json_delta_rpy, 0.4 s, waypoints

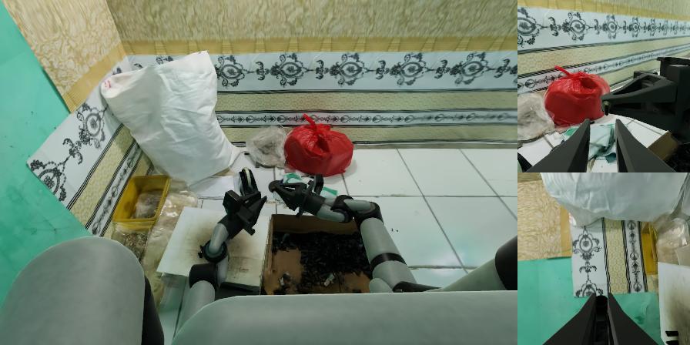R 553 3 257, 54 84 2, -7 7 -99, 9. L 512 55 264, 71 -70 12, -70 -71 -4, 20. Base. Camera 62 60 818, 70 0 -71, -1 -100 -1

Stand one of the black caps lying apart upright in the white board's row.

{"right": {"position": {"x": -0.9, "y": 3.1, "z": 0.1}, "rotation": {"roll": 0.7, "pitch": 0.9, "yaw": -0.7}, "grip": 0.03}, "left": {"position": {"x": 4.5, "y": -3.6, "z": 0.2}, "rotation": {"roll": 0.1, "pitch": -0.1, "yaw": 0.0}}}
